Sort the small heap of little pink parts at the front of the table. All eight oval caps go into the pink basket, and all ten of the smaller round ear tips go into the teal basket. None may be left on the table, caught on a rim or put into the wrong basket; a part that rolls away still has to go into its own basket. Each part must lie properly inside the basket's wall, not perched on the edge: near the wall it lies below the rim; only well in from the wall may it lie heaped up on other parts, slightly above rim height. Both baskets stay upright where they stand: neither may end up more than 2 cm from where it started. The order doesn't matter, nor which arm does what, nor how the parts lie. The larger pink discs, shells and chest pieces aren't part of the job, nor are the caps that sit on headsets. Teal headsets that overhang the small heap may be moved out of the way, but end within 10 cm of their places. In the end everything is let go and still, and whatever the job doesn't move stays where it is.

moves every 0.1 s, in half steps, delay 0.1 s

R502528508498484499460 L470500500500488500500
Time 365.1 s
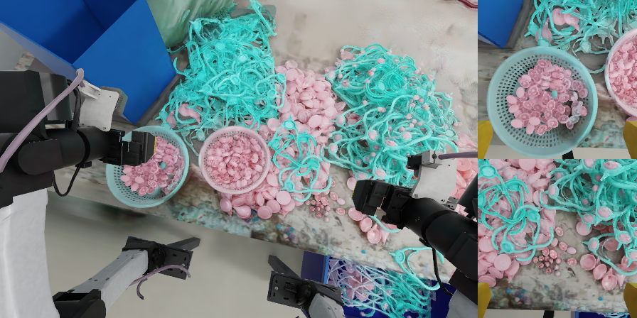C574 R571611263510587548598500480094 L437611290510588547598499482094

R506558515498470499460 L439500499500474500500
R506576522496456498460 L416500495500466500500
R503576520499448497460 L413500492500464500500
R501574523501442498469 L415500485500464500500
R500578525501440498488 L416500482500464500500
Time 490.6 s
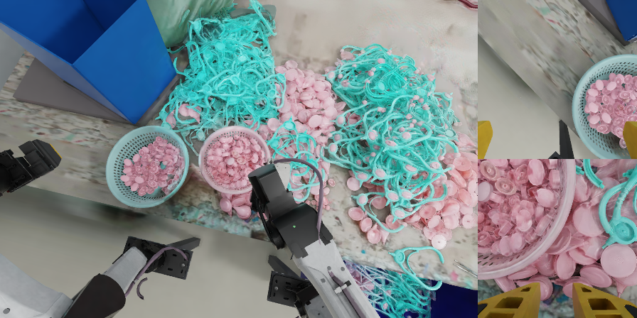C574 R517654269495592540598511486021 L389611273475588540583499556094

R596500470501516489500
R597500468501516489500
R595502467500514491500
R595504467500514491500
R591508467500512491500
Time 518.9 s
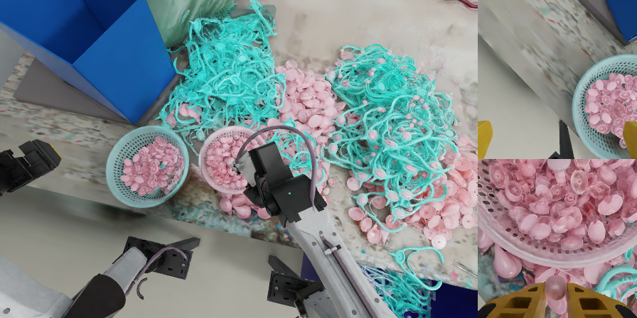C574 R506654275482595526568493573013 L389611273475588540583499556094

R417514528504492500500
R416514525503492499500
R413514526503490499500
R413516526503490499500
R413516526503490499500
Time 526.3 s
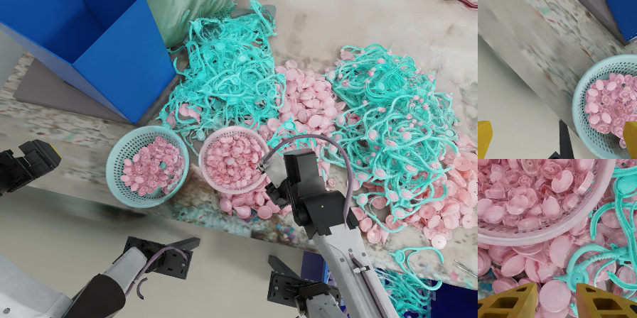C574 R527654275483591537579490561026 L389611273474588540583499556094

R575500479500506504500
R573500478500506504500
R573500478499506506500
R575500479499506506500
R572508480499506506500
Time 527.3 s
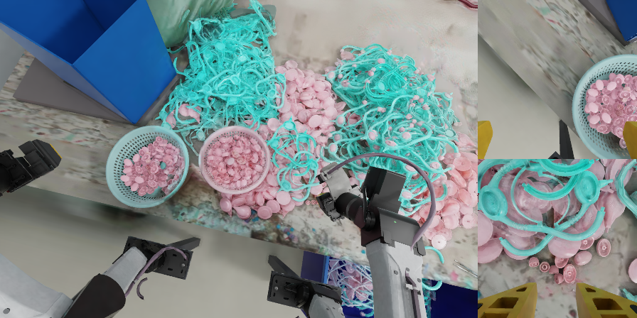C574 R560659268489591539589491545026 L389611273474588540583499556094

R520552493496504507500
R506546497498502508500
R498544504501504507500
R497552501498506508500
R495548497495506509500
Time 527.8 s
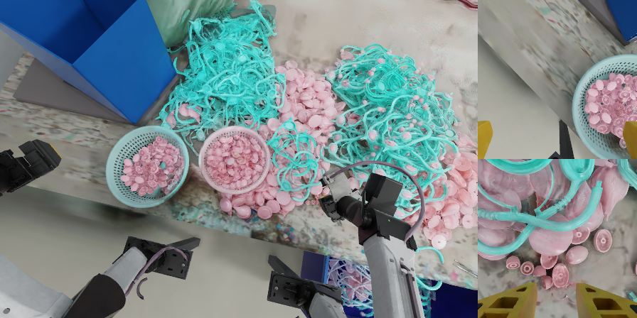C574 R564671267490592539590491542026 L389611273474588540583499556094

R496538498495508509500
R498532499496508507500
R497528501496508507500
R498526499497506505500
R498520499497506505500
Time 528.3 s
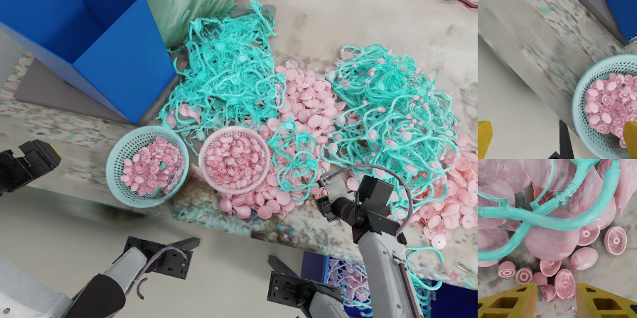C574 R564676267490592539591493540026 L389611273474588540583499556094

R498520499497506505500
R498522499497504505500
R498524499497504505500
R497518496495504504500
R498512499497504505500
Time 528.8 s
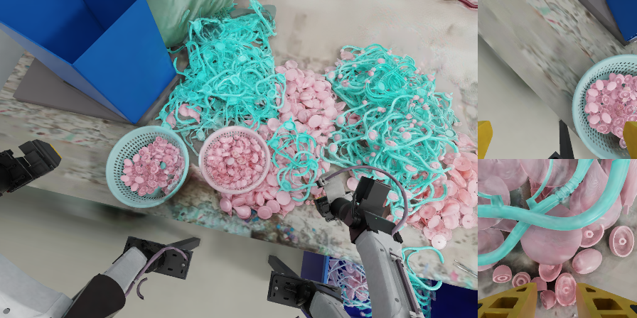C574 R564679267490592539592493540026 L389611273474588540583499556094

R500508500497504505500
R498508499497504505500
R498508499497504505500
R498508499497504505500
R497506501
hold
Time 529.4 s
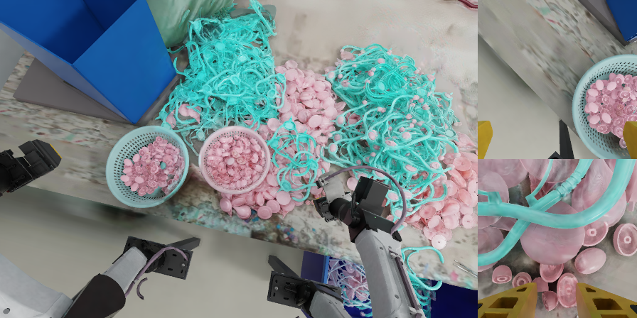C574 R564680267490592537592494539026 L389611273474588540583499556094

hold
hold
hold
hold
hold
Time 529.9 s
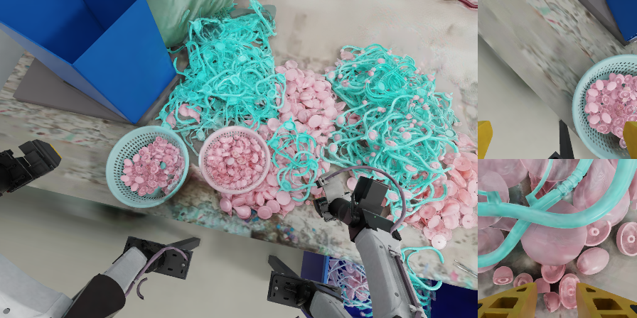C574 R564680267489592537592496538026 L389611273474588540583499556094

hold
hold
R494506506502498505500
R489512508501496510500
R487512507500496509500
R491512504499496506500
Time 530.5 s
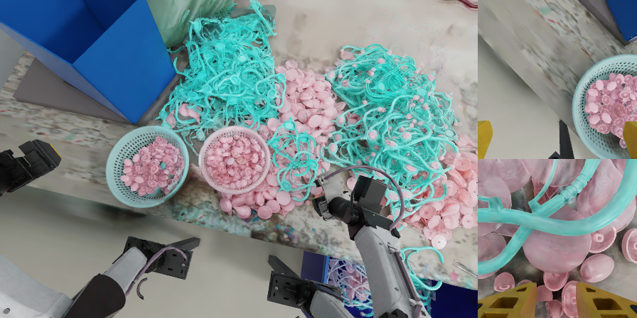C574 R562682268486592537592499539026 L389611273474588540583499556094

R497512505
R500514504
R500514504499498502500
R501516503
R501512503
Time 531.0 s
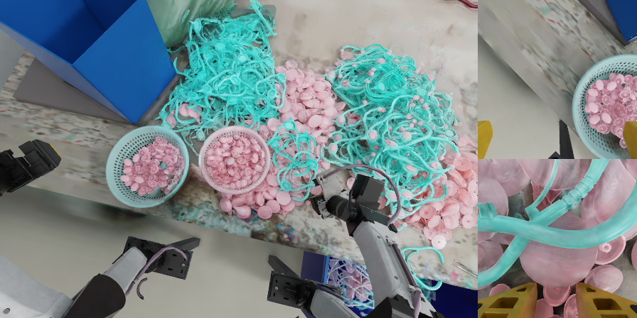C574 R562685269483591537592501539026 L389611273474588540583499556094

R502506501
hold
hold
hold
hold
R502498501500500500484
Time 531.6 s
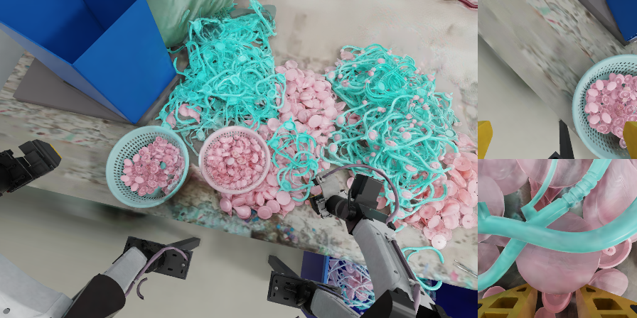C574 R562685269483592536592502539026 L389611273474588540583499556094

R502498501500500500484
R502498501500500500492
R502498501501500498493
R500498500501498498493
hold
R506484501504502497490
